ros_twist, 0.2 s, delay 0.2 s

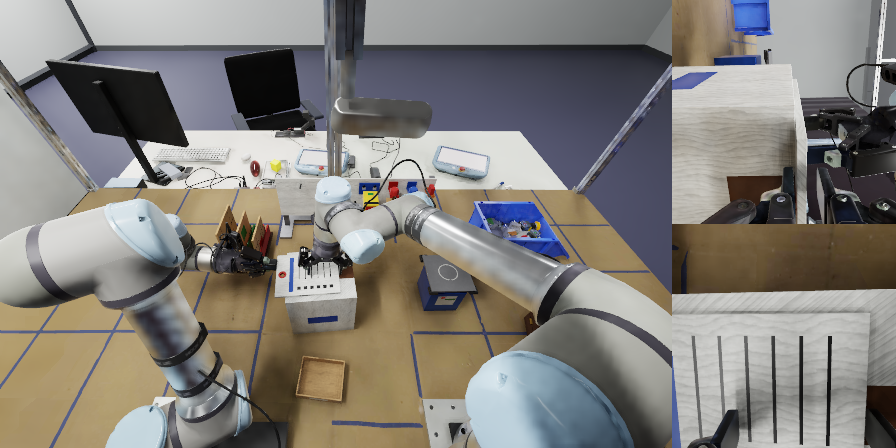R 399 27 217, -1 10 -99, 9 -99 -10, 87. L 427 177 216, -9 -100 0, 0 0 100, 18. Camera -70 -12 926, 68 1 -73, 0 -100 0

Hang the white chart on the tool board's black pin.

right_twist: {linear: {x: 0.004, y: -0.008, z: 0.011}, angular: {x: 0.00, y: 0.00, z: 0.00}}
right_gripper: {position: 0.087}
left_twist: {linear: {x: -0.001, y: 0.001, z: -0.006}, angular: {x: 0.00, y: 0.00, z: 0.00}}
left_gripper: {position: 0.000}
